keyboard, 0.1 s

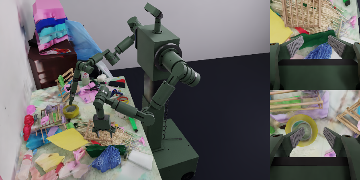R -519 1203 1593, -32 95 -6, -20 0 98, 59. L -190 1137 1140, 1 96 26, 100 0 -5, 74. Base. Head 0 52. Camera 1288, 0 56 83, 100 0 0

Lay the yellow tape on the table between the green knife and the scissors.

L> z2
